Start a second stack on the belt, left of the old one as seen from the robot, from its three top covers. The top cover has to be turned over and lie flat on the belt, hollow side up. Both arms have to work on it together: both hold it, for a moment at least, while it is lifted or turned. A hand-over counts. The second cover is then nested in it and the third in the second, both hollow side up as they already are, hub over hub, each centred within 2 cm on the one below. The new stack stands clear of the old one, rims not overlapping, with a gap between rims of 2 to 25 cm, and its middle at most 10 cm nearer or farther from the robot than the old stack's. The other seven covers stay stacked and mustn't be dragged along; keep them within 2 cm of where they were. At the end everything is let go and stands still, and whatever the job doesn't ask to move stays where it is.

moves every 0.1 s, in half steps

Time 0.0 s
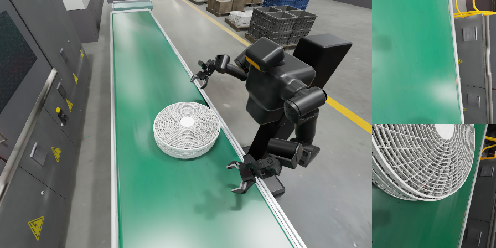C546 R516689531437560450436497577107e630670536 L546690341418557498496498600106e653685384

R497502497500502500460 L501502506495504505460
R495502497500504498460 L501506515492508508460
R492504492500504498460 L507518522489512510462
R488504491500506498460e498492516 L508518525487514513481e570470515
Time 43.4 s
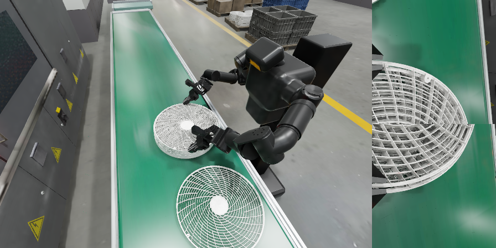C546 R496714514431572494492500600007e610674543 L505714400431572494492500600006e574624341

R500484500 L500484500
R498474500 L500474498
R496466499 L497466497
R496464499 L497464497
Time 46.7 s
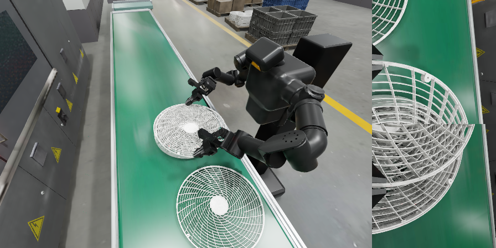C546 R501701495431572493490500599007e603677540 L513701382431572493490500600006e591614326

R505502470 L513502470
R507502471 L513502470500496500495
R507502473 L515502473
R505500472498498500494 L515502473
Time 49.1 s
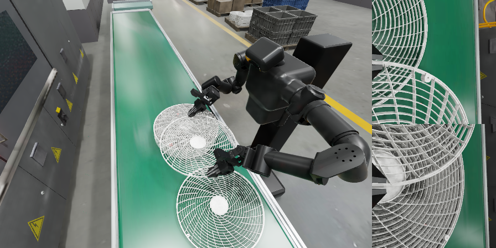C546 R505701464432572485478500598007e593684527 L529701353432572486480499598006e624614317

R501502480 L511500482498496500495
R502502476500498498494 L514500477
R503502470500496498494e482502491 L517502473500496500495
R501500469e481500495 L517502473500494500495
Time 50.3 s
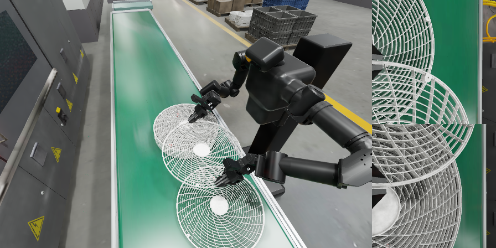C546 R506701449433572481472500596007e586686520 L538702340434572481472500596006e643620318

R501502469500496500494 L515500473
R501502469500494500494 L513498470500496502495
R504500468 L513498470500494502495
R504500468500496500494 L513498470
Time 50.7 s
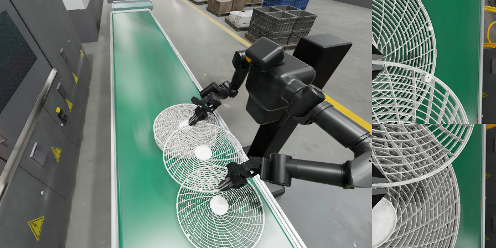C546 R506701443434572479470500595007e584686517 L541702335434572479470500595006e650622320

R504500468500494500494 L515498471500496500495
R501500478 L509500480
R501500478 L507498479498496501495
R503502472500496500494e481498495 L512498474
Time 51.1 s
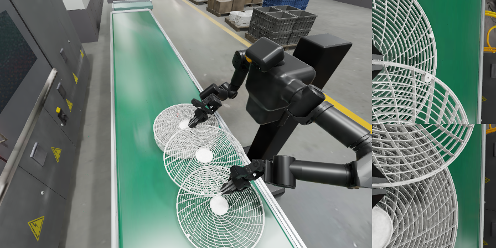C546 R506701438434572477467500595007e582686514 L544701331434572477468500595006e655624322

R504502468e478496497 L517500471500496500495
R503500470500494500494 L517502473500494500495
R504500468 L515502473
R504500468500496500494 L517500471500496500495
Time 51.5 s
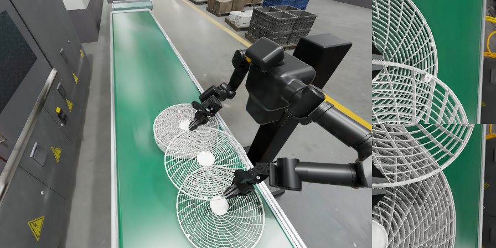C546 R507701433435572475465500594007e578686512 L547701326435572476465500594006e660626324

R504500466500496500494 L518500469
R504500468500494500494 L517502471500496500495
R503500478e480496499 L511502480
R503500478e478494499 L511500480498496500495
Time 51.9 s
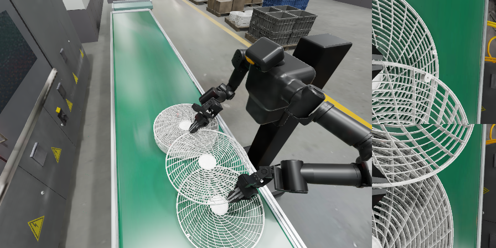C546 R507701428435572474463500593007e576686510 L550702322435572475463499593006e663627326

R502502474500496500494 L514500477
R504502468 L517502473500496500495
R504500468500496500494 L515502471
R506500468500496500494 L515500471500496500495
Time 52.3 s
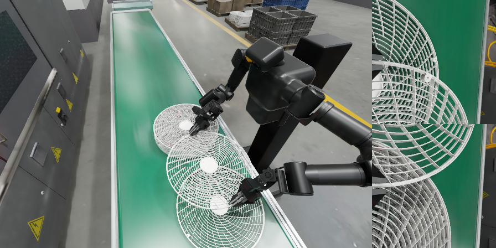C546 R507701423436572472461500592007e573685507 L552702318436572473461499592006e666628328

R506500468500496500494e476494488 L517500471498494500495
R504500466500496500494e474492490 L517500471
R504500468502494500494 L517502473500496498495
R503500478 L511502480
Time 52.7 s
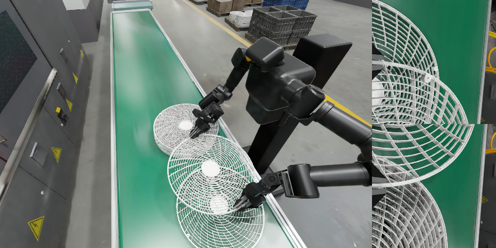C546 R508701416437572471458500591007e569684504 L556702312437572471458500591006e669629330

R503500478 L511500480
R505500472500496500494 L514500477498498500495
R506500468e478492490 L517500473498496500495
R506500468500496500494e473490491 L517502473
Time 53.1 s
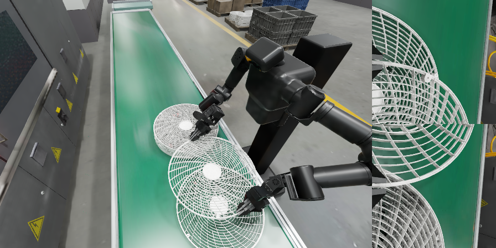C546 R508701411437572470457500590007e567683501 L558701308437572470456500590006e671629331

R506500468 L515502473500496500495
R506500468500496500494 L515500471
R506500468500496500494 L517500471500496500495e512510511
R506500468500496500494e477490486 L517500471e512510511
